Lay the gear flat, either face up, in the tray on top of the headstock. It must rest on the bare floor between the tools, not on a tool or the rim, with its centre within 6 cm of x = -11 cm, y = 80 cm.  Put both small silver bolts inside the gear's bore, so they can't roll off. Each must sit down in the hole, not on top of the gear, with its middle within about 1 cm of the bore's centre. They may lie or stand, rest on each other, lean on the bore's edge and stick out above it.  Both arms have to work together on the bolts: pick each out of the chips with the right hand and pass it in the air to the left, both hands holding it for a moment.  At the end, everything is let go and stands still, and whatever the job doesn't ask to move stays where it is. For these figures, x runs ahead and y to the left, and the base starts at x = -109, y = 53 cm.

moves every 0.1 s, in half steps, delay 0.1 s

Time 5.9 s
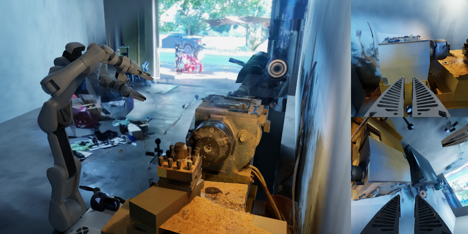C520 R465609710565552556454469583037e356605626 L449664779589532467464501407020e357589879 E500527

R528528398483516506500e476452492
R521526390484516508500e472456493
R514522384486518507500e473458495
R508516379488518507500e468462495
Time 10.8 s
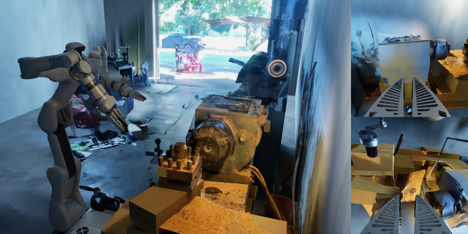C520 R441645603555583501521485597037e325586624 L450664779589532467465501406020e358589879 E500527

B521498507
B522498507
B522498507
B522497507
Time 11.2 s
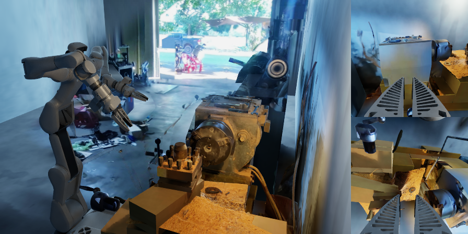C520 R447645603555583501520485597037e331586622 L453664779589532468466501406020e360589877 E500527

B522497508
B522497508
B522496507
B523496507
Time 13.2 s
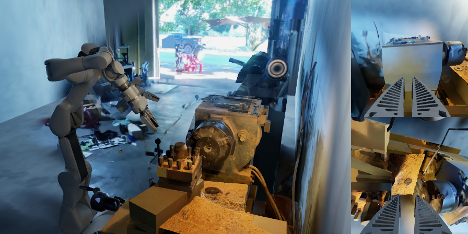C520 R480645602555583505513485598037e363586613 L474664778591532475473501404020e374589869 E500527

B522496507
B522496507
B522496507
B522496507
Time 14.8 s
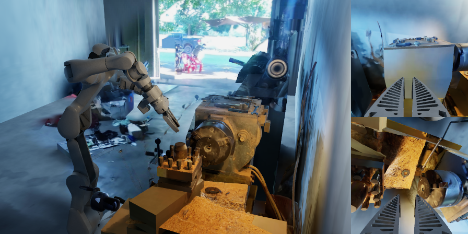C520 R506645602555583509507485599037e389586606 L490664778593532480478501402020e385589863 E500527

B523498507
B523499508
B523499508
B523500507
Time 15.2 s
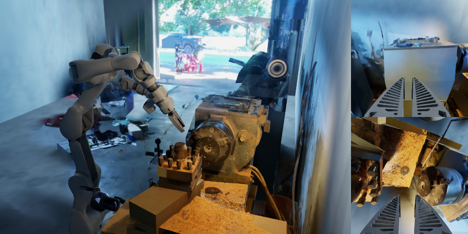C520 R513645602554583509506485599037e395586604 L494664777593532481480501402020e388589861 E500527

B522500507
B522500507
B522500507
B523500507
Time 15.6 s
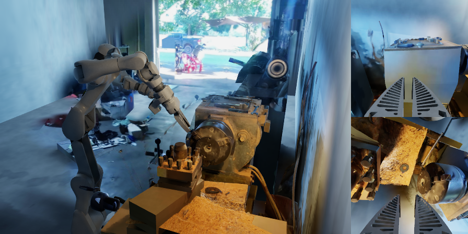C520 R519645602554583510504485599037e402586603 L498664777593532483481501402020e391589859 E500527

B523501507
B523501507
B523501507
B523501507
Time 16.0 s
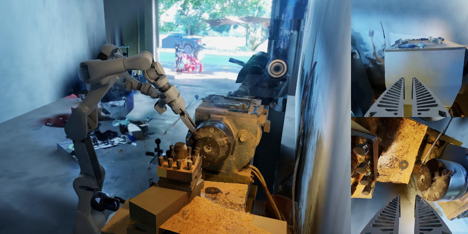C520 R526645603554583511503485599037e408586602 L502664778593532484483501402020e394589858 E500527

B523500508
B523500508
B523500507
B522501507
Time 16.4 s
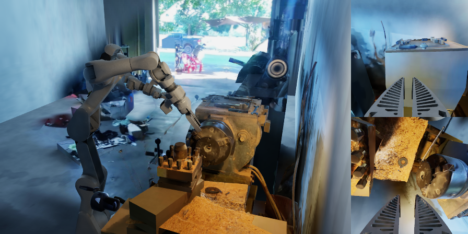C520 R534645604554583512501485599037e416586601 L507664778594532485484501401020e397589857 E500527

B522501507
B522501507
B523501507
B523500507
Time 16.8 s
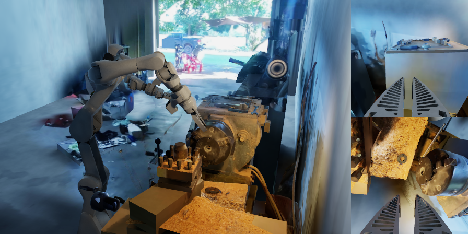C520 R539645604554583513500485599037e422586600 L511664778594532487485501401020e400589856 E500527

B523500507
B523500507
B523500507
B523500507
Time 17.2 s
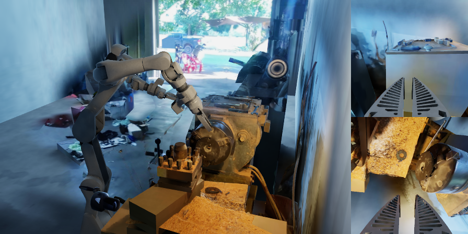C520 R546645605554583513499485599037e428586599 L515664779594532488487501401020e403589855 E500527

B523501508
B523501507
B523501507
B523501507
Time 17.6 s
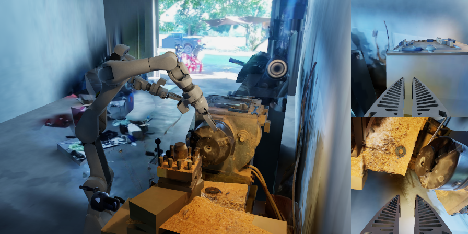C520 R552645606553583514497485599037e435586598 L519664779594532489488501401020e406589853 E500527

B522500507
B522500508
B522500508
B523500507
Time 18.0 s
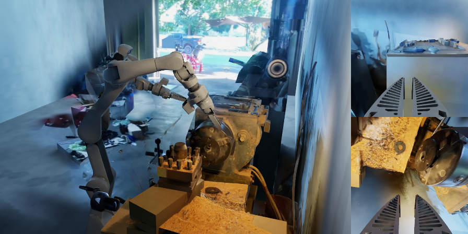C520 R559645607553583515496485599037e442586598 L523664780594532491490501401020e409589852 E500527

B523500507
B523500507
B523500507
B518501505
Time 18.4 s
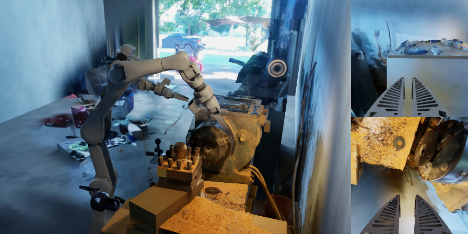C520 R565645608553583516494485599037e448586597 L527664780594532492491501400020e412589851 E500527

B513501503
B508502502
B505502501
hold
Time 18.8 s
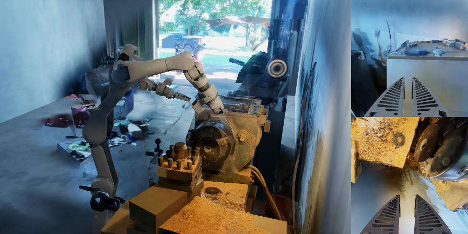C520 R569645609553583516494485599037e452586597 L530664781594532493492501400020e414589851 E500527

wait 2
R504516496498500502500e504500500
R509554485492498505500e506506500
R512608471485496507500e508516499
R506658467479490510500e510526499
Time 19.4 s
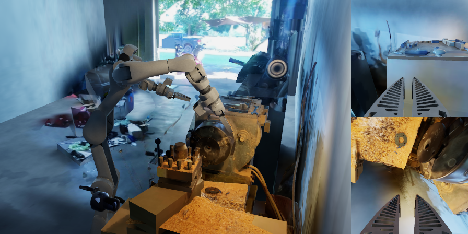C520 R571651607552585513493489599037e453586597 L530664781594532493492501400020e414589851 E500527

R494690474475482510500e510532499
R477710490475476512500e510534499
R455714511479468514500e512534499
R430712531483462515500e510534499
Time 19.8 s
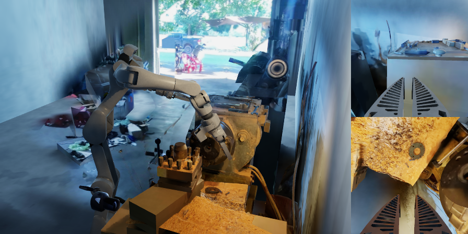C520 R569688602545589504480505598037e455592597 L530664781594532493492501400020e414589851 E500527

R413694549491460515500e508532499
R408662557497462514500e504528500
R416622553499470512500e504522500
R441576537501482508500e502514500
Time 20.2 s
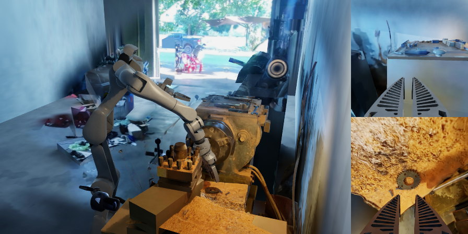C520 R554723610535593509455508589037e456598596 L530664781594532493492501400020e414589851 E500527

R471534516500492504500e502506500
R490512505
R496506502
R496506500
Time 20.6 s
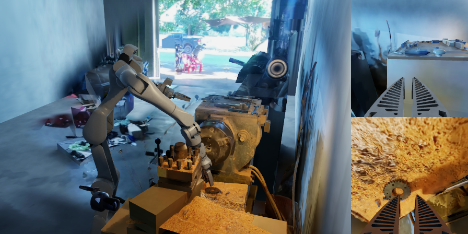C520 R548729613532594511450507586037e456599596 L530664781594532493492501400020e414589851 E500527

R496504500
R498504500
R498504500
R498504500
R498504500
R498504500
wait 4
R500502498
R500504498
R500504498
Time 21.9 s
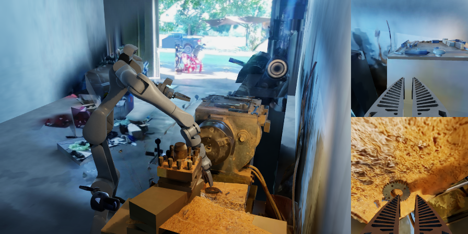C520 R548730613532594511450507586037e457599596 L530664781594532493492501400020e414589851 E500527

R502504498e492520499
R504504498e492522499
R486514495
R492510497
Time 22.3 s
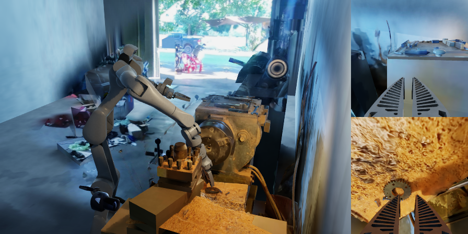C520 R549731613532594511449508586037e456602596 L530664781594532493492501400020e414589851 E500527

R500506498
R500506498
hold
R500502500
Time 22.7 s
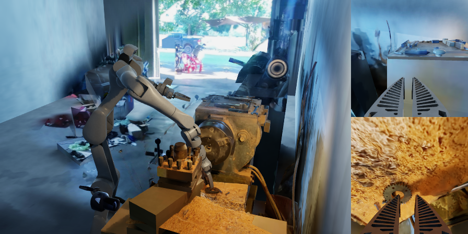C520 R549732612532594510450507586037e456602596 L530664781594532493492501400020e414589851 E500527

R502502502
R502504502
R500504502
R500504502
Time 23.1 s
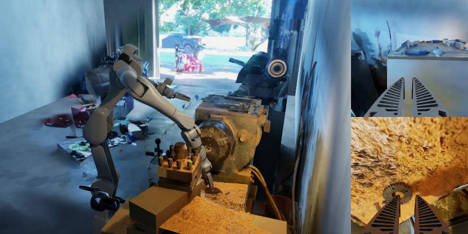C520 R549733612532594510449507586037e457602596 L530664781594532493492501400020e414589851 E500527

R502504502
R502504502
R500504502e498510500
R500504502e496510500
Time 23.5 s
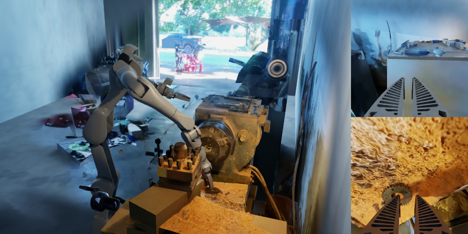C520 R549733612532594511449508586037e457603596 L530664781594532493492501400020e414589851 E500527

R492510497
R494508498
R500506498
hold
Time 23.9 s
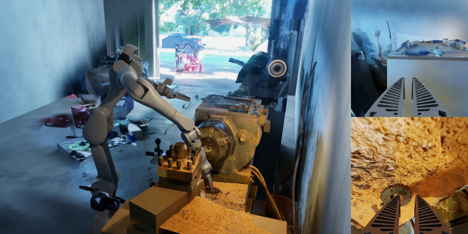C520 R548735612531594511449507586037e457604596 L530664781594532493492501400020e414589851 E500527

R502502500
R502504500
hold
R502502500
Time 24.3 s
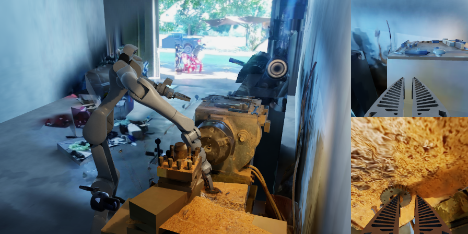C520 R548736612531594511449507586037e457604597 L530664781594532493492501400020e414589851 E500527

R502502500
R500500500
hold
R500498500
R500496500
hold
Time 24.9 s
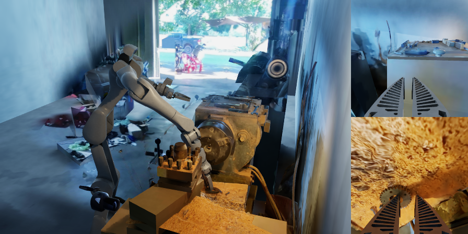C520 R548736612532594511449507586037e457604597 L530664781594532493492501400020e414589851 E500527

R500498498500500500490
R498500498500500500490
R500500498500500500481
R500500500500500502483
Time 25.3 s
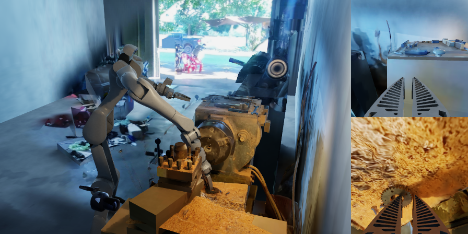C520 R548735612532594511449507586023e457604597 L530664781594532493492501400020e414589851 E500527

R498500500500500502487
R498500500500500500490
R498500502500500500490
hold
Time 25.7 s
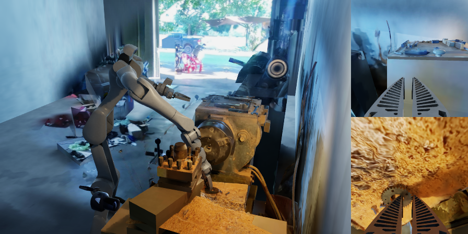C520 R548735612532594511449507586023e457604596 L530664781594532493492501400020e414589851 E500527

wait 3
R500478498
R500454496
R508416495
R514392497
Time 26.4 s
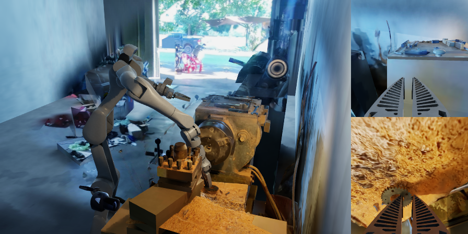C520 R547730611530595510449507585023e455602596 L530664781594532493492501400020e414589851 E500527

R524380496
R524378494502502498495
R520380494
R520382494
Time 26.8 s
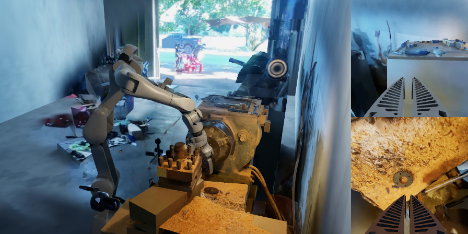C520 R549708611530595511449506586009e450598595 L530664781594532493492501400020e414589851 E500527

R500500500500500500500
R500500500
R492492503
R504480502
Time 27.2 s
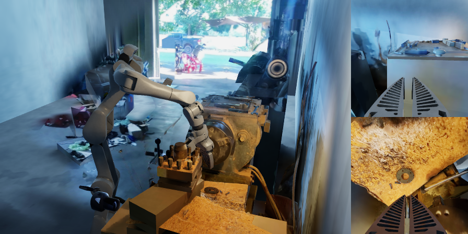C520 R549702610530595511449506586008e450596595 L530664781594532493492501400020e414589851 E500527

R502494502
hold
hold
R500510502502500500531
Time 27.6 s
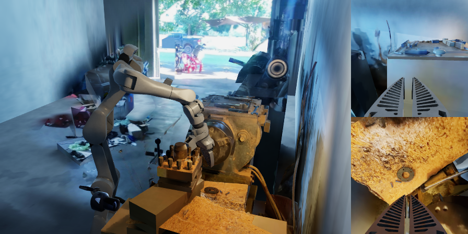C520 R550700610530595511449507586008e450595595 L530664781594532493492501400020e414589851 E500527

R498522502502500500531
R498530504500500500517
R498530500
R496530504
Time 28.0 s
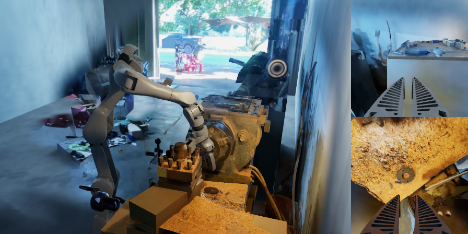C520 R550704610530595511449507586037e450596595 L530664781594532493492501400020e414589851 E500527

R496530506
R498532506
R498532506502502498500
R496534504e496518500
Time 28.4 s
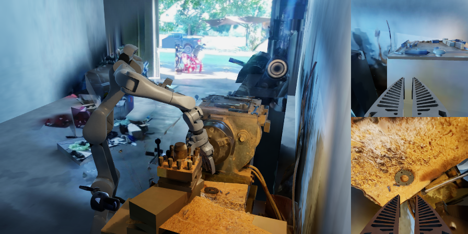C520 R550710611531595510449507586038e451598595 L530664781594532493492501400020e414589851 E500527

R494534506
R496532504
R496528502
R498524502
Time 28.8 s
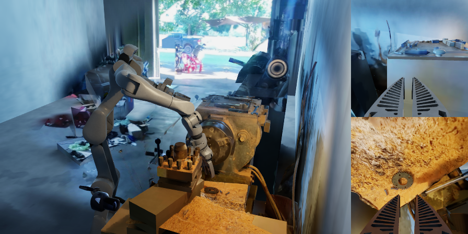C520 R549716611531594511449507586038e451600595 L530664781594532493492501400020e414589851 E500527

R498522502
R498522504
R498520504
R498518502
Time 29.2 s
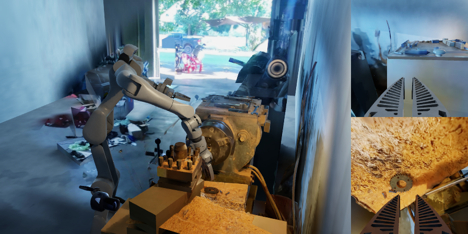C520 R549720612531594511449507586038e451601595 L530664781594532493492501400020e414589851 E500527

R500516502
R500514504
R500514504
R500512502
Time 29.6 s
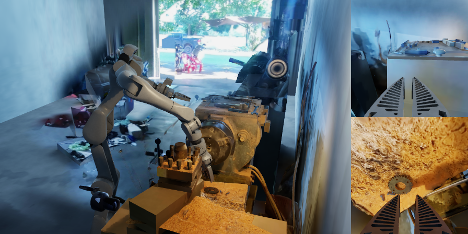C520 R548723612531594511449507586038e452601596 L530664781594532493492501400020e414589851 E500527

R500512502
R500510502
R500508502
R500508502
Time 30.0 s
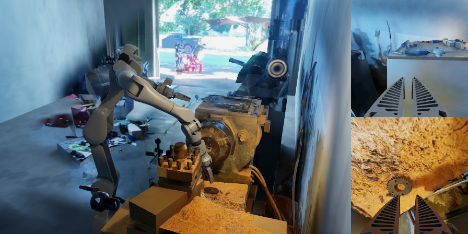C520 R548725612531594511449507586038e453602596 L530664781594532493492501400020e414589851 E500527

R500508502
R500506502
R502506502
R502506502
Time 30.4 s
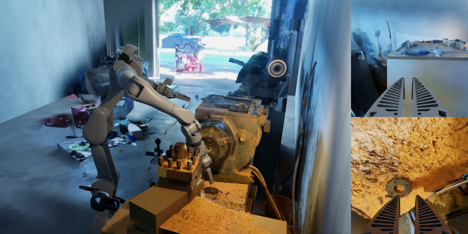C520 R548726612531594511449507586038e453602596 L530664781594532493492501400020e414589851 E500527

R500506502
R502506502
R502506502
R500506502
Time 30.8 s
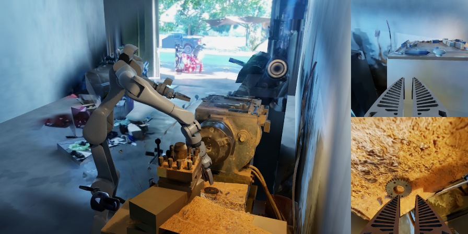C520 R548727612531594511449507586038e453602596 L530664781594532493492501400020e414589851 E500527

R500504502
R502504502
R502506502
R500506502
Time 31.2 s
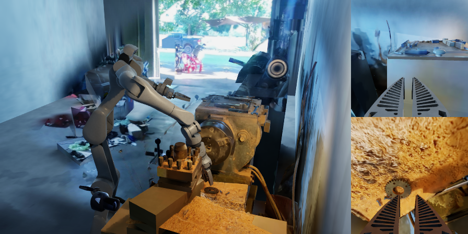C520 R548728612531594511449507586038e454602596 L530664781594532493492501400020e414589851 E500527

hold
hold
hold
hold
hold
